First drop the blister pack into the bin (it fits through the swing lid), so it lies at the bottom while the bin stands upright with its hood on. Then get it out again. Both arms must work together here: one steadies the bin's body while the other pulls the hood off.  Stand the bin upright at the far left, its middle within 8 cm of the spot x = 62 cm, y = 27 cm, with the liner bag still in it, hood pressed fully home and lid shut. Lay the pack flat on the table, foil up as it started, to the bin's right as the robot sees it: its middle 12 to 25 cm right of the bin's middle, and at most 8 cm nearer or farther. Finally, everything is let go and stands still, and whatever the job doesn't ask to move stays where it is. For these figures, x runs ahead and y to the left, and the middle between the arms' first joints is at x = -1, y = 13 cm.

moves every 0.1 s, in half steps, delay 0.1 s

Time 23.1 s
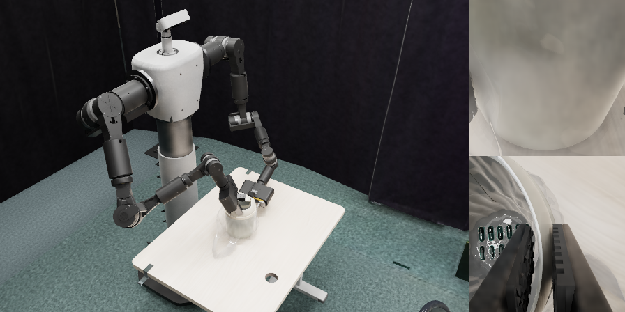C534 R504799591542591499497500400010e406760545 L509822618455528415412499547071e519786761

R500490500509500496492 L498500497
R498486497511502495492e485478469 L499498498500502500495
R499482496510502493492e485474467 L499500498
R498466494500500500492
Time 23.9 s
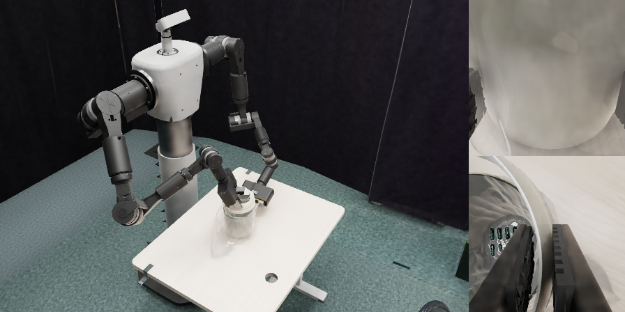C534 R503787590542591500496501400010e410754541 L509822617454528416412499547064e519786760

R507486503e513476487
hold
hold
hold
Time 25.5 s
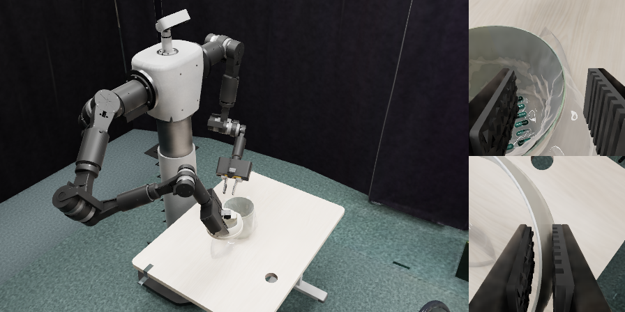C534 R490771534542591501502500400010e380730517 L489793614479557421403500526032e492790749

hold
hold
hold
L499522488
L501548476
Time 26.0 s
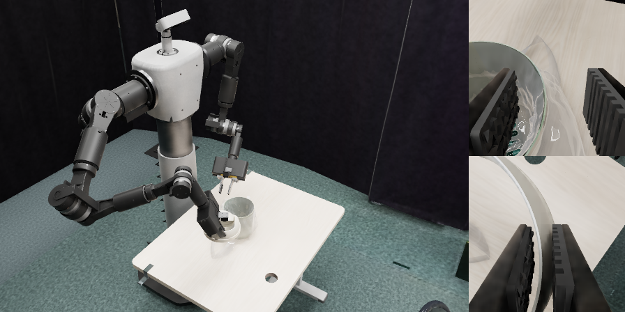C534 R488771532542591500502500400010e377729516 L487792613478557421403500526032e490790747

L499554477
L500550478
L498540482e517498496
L497530485e518498498
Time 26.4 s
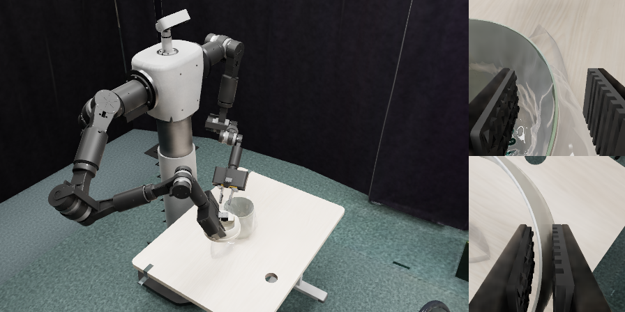C534 R488771532542591501502500400010e377729516 L487803608478557421403499526032e490790747

L500518493502500499468
L499506498502500499468
L499500498500500500485
L500500500500500500495
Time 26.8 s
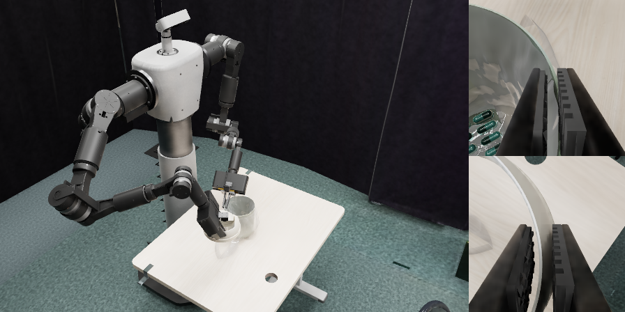C534 R488771532542591501502500400009e377729516 L487806607479558421403499525005e491789746

L500500500
hold
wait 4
L511466488497494514496
L522430478496486527496
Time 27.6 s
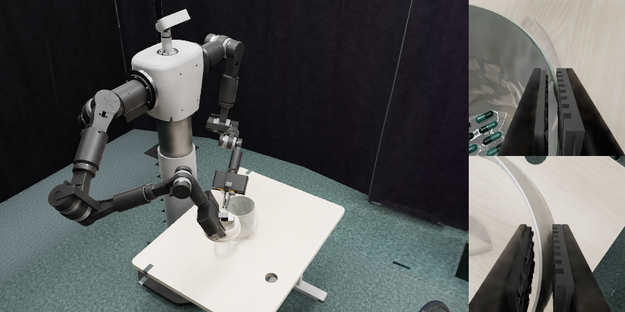C534 R488771532542591501502500400009e377729516 L487805607478558421403497525004e491789746

L538422463495478547496
L547430452493472562496e521486467
L562446452495472565496e542484472
L568462457497478564496
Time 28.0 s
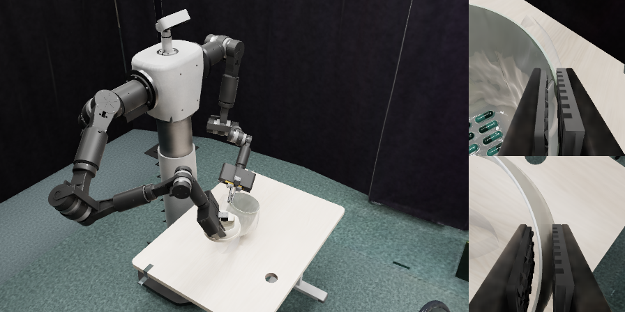C534 R488771532542591501502500400009e377729516 L494791599472545415409460509004e492787739

L573482459498476566496
L575498457501474567496e530486480
L574516460503474565496e543486486
L584528464502474564496
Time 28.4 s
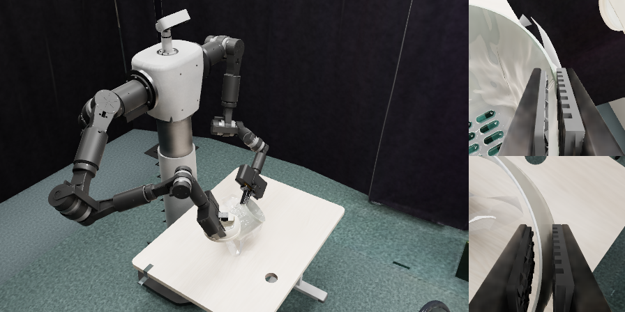C534 R488771532542591501502500400009e377729516 L508788590469529409440420495004e498784734

L578540470502478561496
L574542470502482561496e549478480
L574540470501486559496e570468475
L581540473503490558496
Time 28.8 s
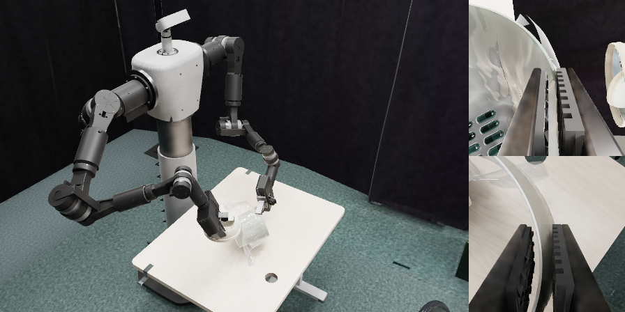C534 R488771532542591501502500400009e377729516 L524796583473515405485402488004e505780729

L559522485503490544496
L532504493501486531496
L516502499499486527496e509506513
L514508503497488528496e515506516
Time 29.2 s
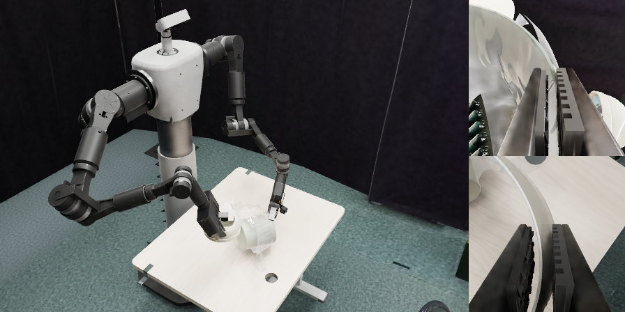C534 R488771532542591501502500400009e377729516 L535799580478508403516402488004e511775725

L519518507499488527496
L519514504499486527496
L514510503500488529496
L514514503500488529496e505506511
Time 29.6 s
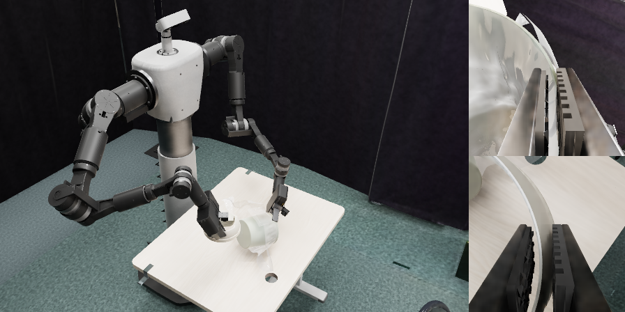C534 R488771532542591501502500400009e377729516 L539802581486503401537407492004e511776727

L508508502498492516496e511502509
L501508504
hold
hold
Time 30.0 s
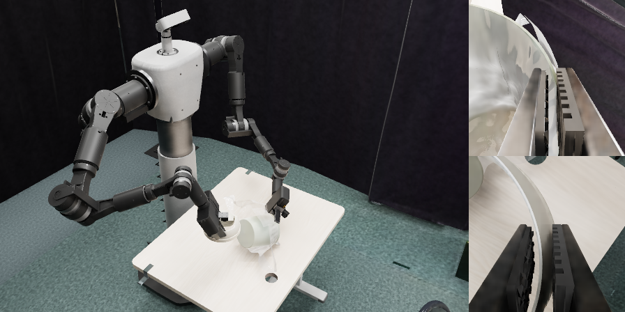C534 R488771532542591501502500400009e377729516 L540803581491502400547412494004e511777728

hold
hold
hold
L486472500502514470496
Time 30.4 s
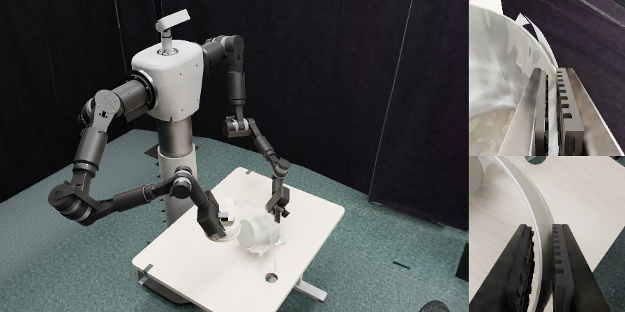C534 R488771532542591501502500400009e377729516 L540803581491502400547412494004e511777728

L471444500505528439496
L477450515502530427496
L484474530501526425496
L488466537501520425496e594480555
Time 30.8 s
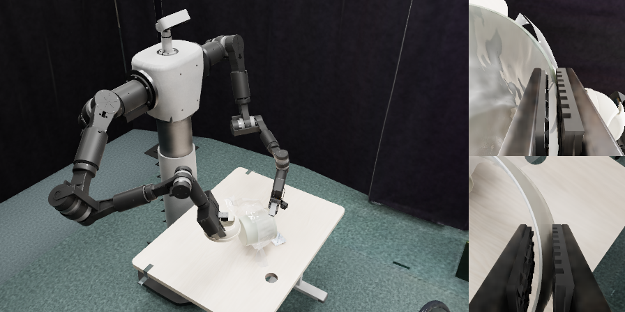C534 R488771532542591501502500400009e377729516 L535795582477509403511401488004e522775732

L488448539501516425496e596472558
L500458558500520423496
L511468572500526423496
L524486576501524425496e544488555
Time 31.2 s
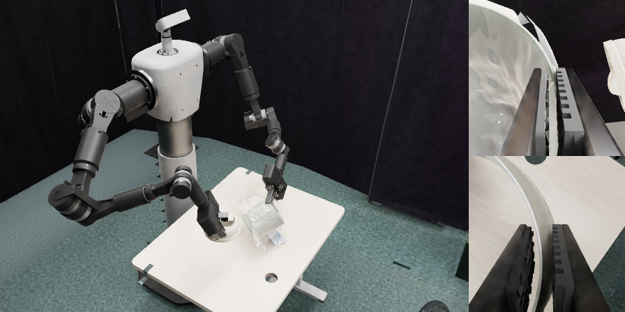C534 R488771532542591501502500400009e377729516 L533786592472526408449414491004e540771745

L530496578501524425496e528496556
L534512576501522430496
L540530579504522426496
L547552582508522432496e519496557
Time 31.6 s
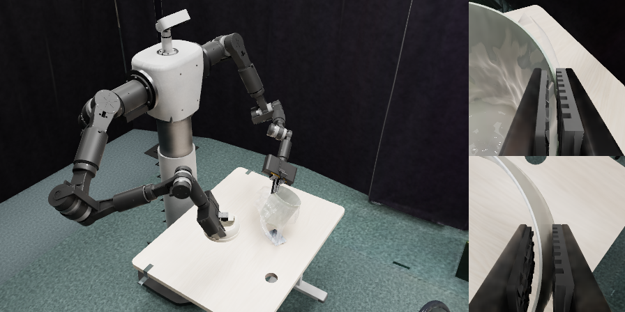C534 R488771532542591501502500400009e377729516 L539786608475542413411455504004e549768757

L550562579510524436496e505504554
L553560576508518454496
L556554578505514468496
L536532548503506483496e502500539
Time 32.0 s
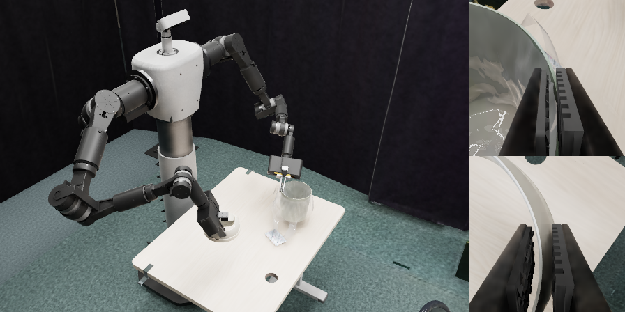C534 R488771532542591501502500400009e377729516 L550797624483556419402496518004e553766768

L514514517e488512511
L497500499
hold
hold
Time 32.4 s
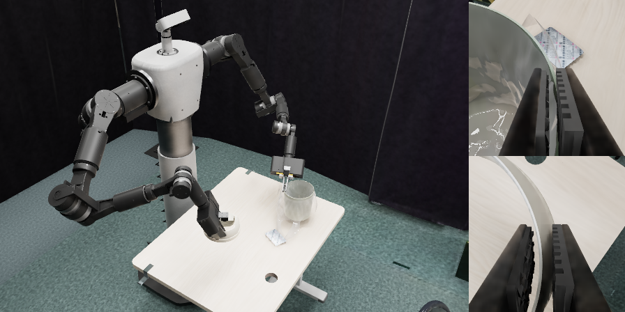C534 R488771532542591501502500400009e379730517 L552801629484558420402499520004e553766772

hold
R536506536502498499492 L502512499
R571512571 L500524500
R587512588504498499492 L500524500
R592512592507498500492 L498520501e472524494
R592512595504498499492 L500510500500500500528e470526494
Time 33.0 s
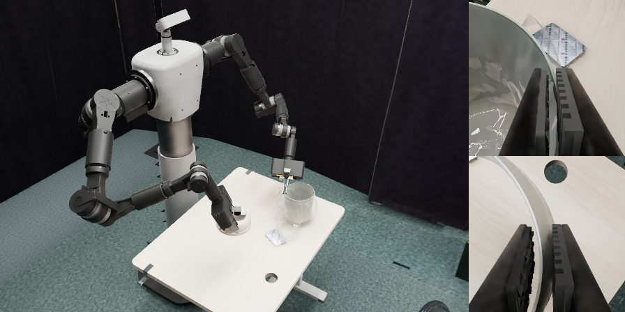C534 R499774543542591502502501400009e391735520 L553804628484558420402500520004e553767772

R590510592504498499492 L496502498499500503528
R588510593506498498492 L504472528500500500516
R591512593 L514442560
R588512593504498499492e594526577 L518444577483502504500
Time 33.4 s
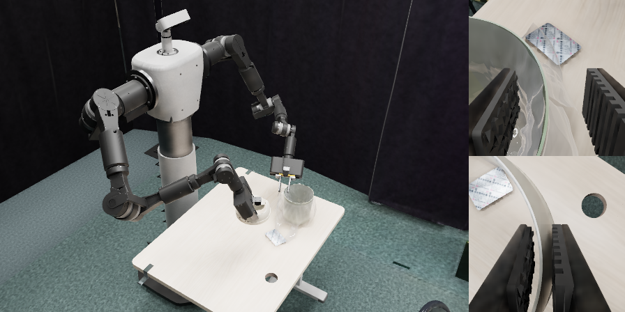C534 R520777563542591505502504400009e414740533 L552801632483557420402500520031e550769776

R588510593e592522581 L520454585468504507500e497488619
R589510597507498500492 L538488597469502508511e497476622
R586512594506498501492 L550506594468502509511
R588510593504498499492 L574518583469502508512
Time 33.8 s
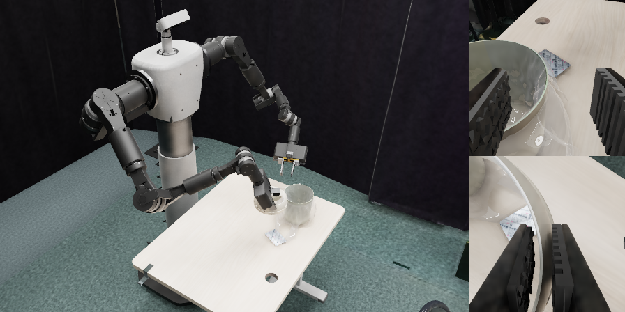C534 R538780580541591507502507400009e432743548 L557791648477536410403501525041e550766796

R585512592 L589520568469500508509
R586512594504498499492e574492597 L591512555465500516511
R585514592506498501493e569486601 L590516548464500514508
R580532591507500500493 L555508521479496509500e472530454
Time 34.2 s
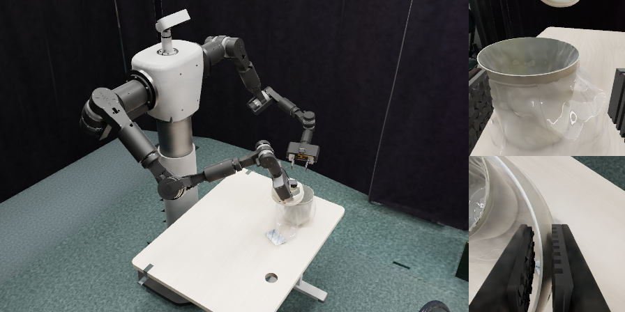C534 R555783595542590509502508400009e446742563 L571794662473516405404501528057e542771800

R574548586 L517504501496496505500e487514480
R540542553
R508530523
R499516503
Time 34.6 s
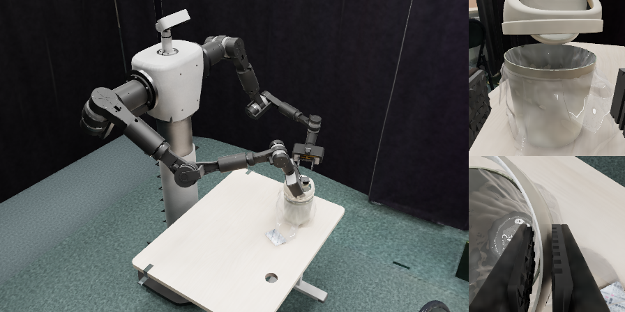C534 R569791611542590511502512401009e456738580 L579795665474506404403499526059e538775794

R497506499
hold
hold
R506516501
R510530501
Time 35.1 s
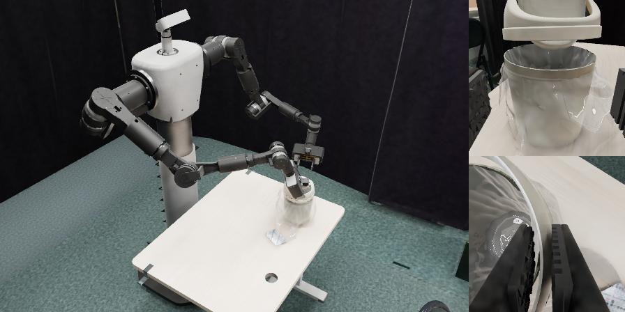C534 R569793610542590511502511401009e456739581 L579795665474506404403499526059e538775794

R504526507
R500518514
R501510519
R499504520498500501493
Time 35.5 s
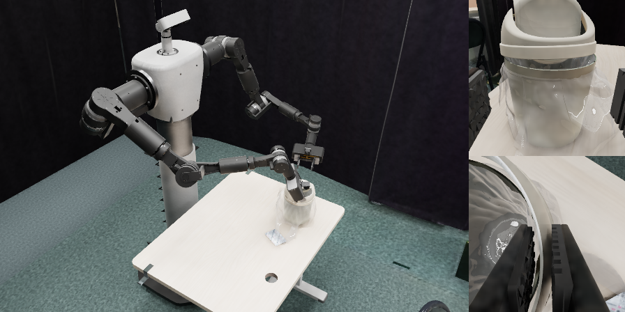C534 R570797612542590511502511401009e456739583 L579795665474506404403499526059e538775794

R499502517490500499493
R499502513483498499493
R499508513481498501493
R501514512480500499493
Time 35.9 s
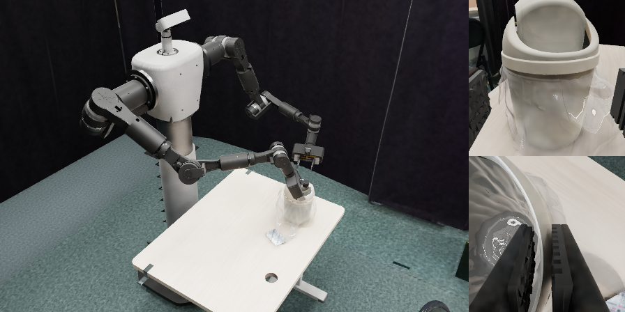C534 R570798614542590503502503400009e457739586 L579795665474506404403499526059e538775794

R501510509488500501493
R498508504e503490498
R497484499500498500493e502488484
R497462495502498499493
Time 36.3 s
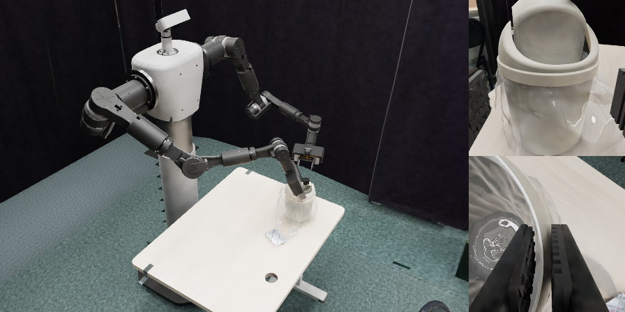C534 R571799617543590498502497400009e459737588 L579795665474506404403499526059e538775794

R501472497
R502492496
hold
hold
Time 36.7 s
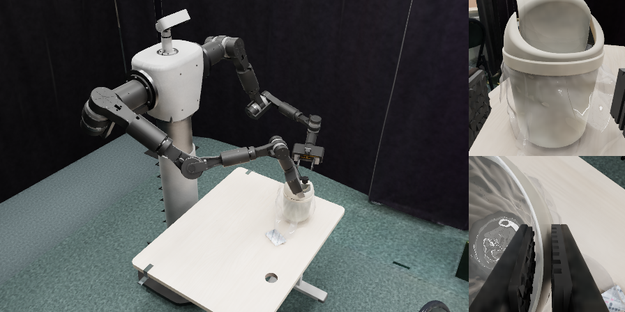C534 R570796616542591498503497400009e458736586 L579795665474506404403499526059e538775794

hold
R500504500
R500510500
R500514500
R500514500
R498508501501500502514
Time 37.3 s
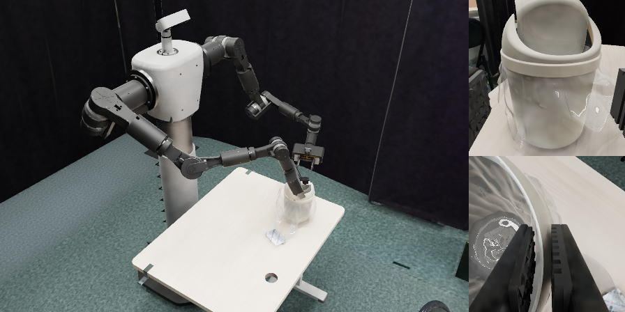C534 R570797615543590499503497400009e458736586 L579795665474506404403499526059e538775794

R498502501501500502510
hold
hold
hold
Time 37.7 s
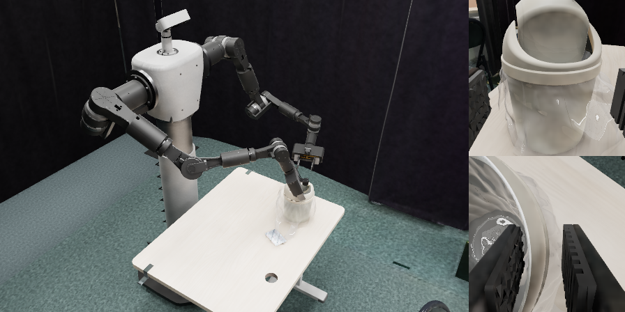C534 R570798615542591499502497400019e458736586 L579795665474506404403499526059e538775794

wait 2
R500466500
R501432497
R505416497
R504416495
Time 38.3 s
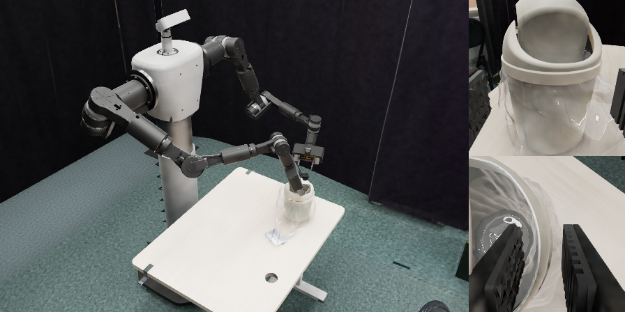C534 R569790616541591499503498400019e460734585 L579795665474506404403499526059e538775794

R505434511499500498494
R507454524499500498494
R508484541499500498492
R508506548500500500493
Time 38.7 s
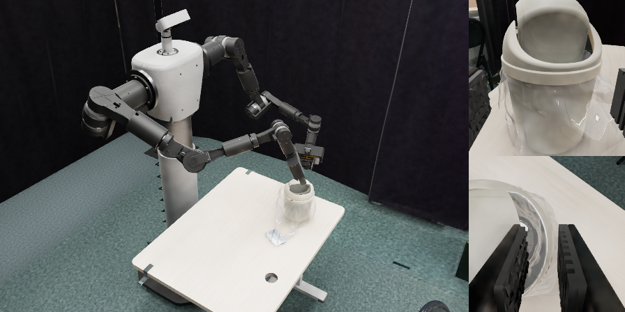C534 R570779617542591498503497400015e462729585 L579795665474506404403499526059e538775794

R503526522
R501536490
R500538478
R498538479
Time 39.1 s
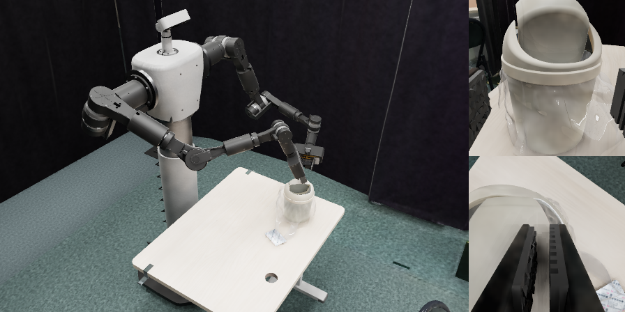C534 R572782622542591499503498400007e462729589 L579795665474506404403499526059e538775794

R497536488e494508487
R498534494e494506492
R498520494
R497506499
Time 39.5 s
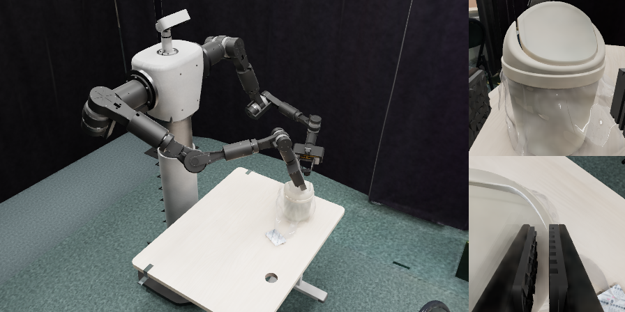C534 R571789619542591499503497400007e461731587 L579795665474506404403499526059e538775794

hold
hold
R501478480500500500507
R502454463500500500507
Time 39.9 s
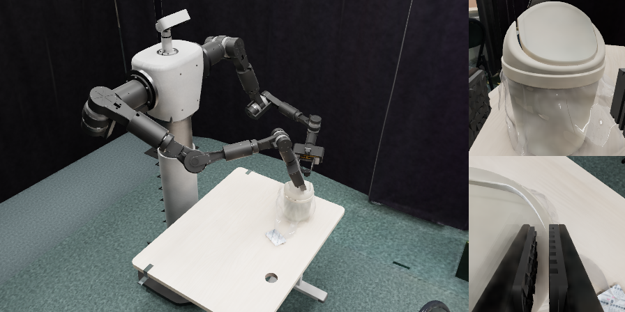C534 R571789619542591499503497400007e461731587 L579795665474506404403499526059e538775794

R503440455499500498512
R503440455499500498509
R505440453499502498511
R504438452502502499509
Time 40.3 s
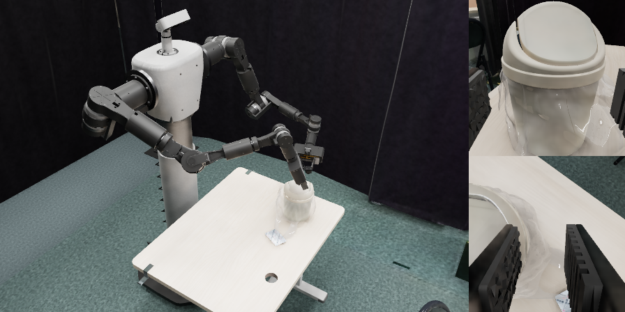C534 R571779610542591499503497400025e461727581 L579795665474506404403499526059e538775794

R503464472
R502488489
hold
hold
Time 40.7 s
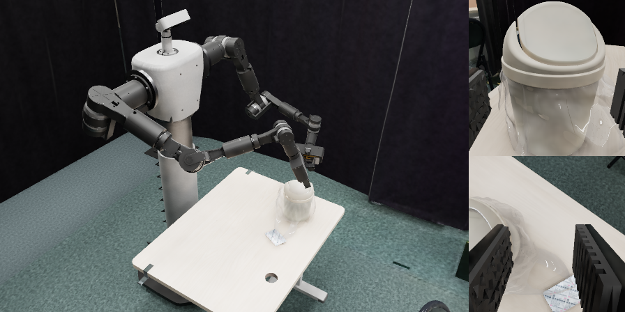C534 R572772605542591499502498400030e461724578 L579795665474506404403499526059e538775794

hold
hold
hold
hold
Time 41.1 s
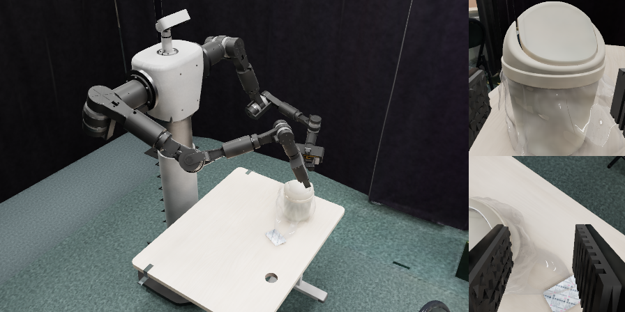C534 R572772605542591499502498400030e461724578 L579795665474506404403499526059e538775794

hold
hold
hold
hold
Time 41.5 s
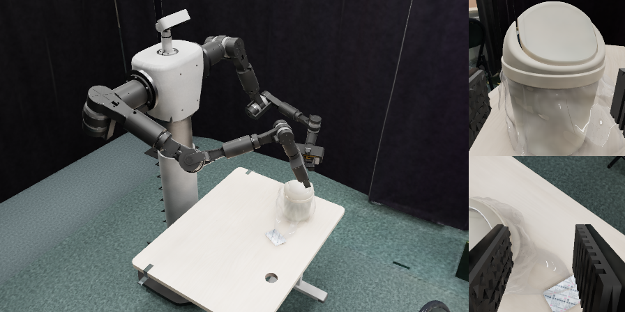C534 R572772605542591499502498400030e461724578 L579795665474506404403499526059e538775794

hold
hold
hold
hold
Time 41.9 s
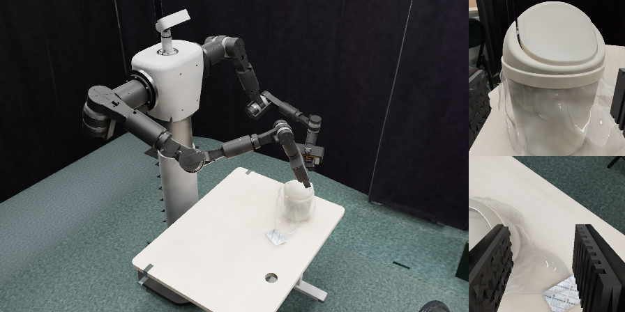C534 R572772605542591499502498400030e461724578 L579795665474506404403499526059e538775794

done
